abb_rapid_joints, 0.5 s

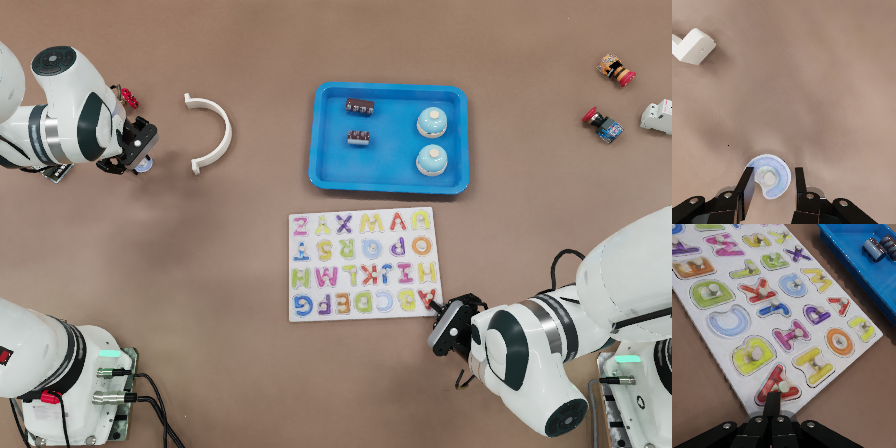R joints 74 14 12 -156 -113 138 133, 107 -140 22, 59 35 -73, 77 -53 37, 0. L joints -23 14 13 -152 -13 167 125, 418 486 23, 0 0 -100, -85 53 0, 37. Camera -110 23 1043, 35 3 -93, 1 -100 -3
T_ROB_R: MoveAbsJ [74.3,14.5,12.3,-156.3,-113.2,138.5,132.8], vmax, fine, tool0;
T_ROB_R: g_MoveTo 0.3;
T_ROB_L: MoveAbsJ [-22.9,13.8,13.3,-151.6,-13.1,166.5,125.4], vmax, fine, tool0;
T_ROB_L: g_MoveTo 36.7;

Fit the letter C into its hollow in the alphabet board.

T_ROB_R: MoveAbsJ [74.4,16.6,12.5,-155.8,-114.5,138.0,134.9], vmax, fine, tool0;
T_ROB_R: g_MoveTo 0.1;
T_ROB_L: MoveAbsJ [-22.8,15.1,13.2,-150.6,-13.2,166.7,125.5], vmax, fine, tool0;
T_ROB_L: g_MoveTo 36.3;
